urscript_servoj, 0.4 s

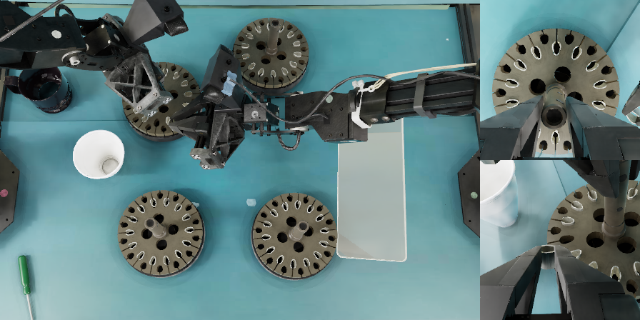R joints -13 26 20 -18 -19 27, 110 101 84, 11 88 -46, 96 -22 -19, 8. L joints 27 -4 36 4 34 -9, 178 132 112, 23 -34 -91, -84 -54 -1, 16. Camera -157 6 797, 28 -1 -96, 0 -100 1
servoj([-0.2219, 0.4498, 0.3409, -0.3086, -0.3274, 0.4673]) # right
rq_move(224) # right
servoj([0.4631, -0.0712, 0.6209, 0.0729, 0.5956, -0.1608]) # left
rq_move(193) # left

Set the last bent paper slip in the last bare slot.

servoj([-0.2504, 0.5470, 0.2407, -0.3474, -0.4555, 0.2794]) # right
rq_move(255) # right
rq_move(255) # left
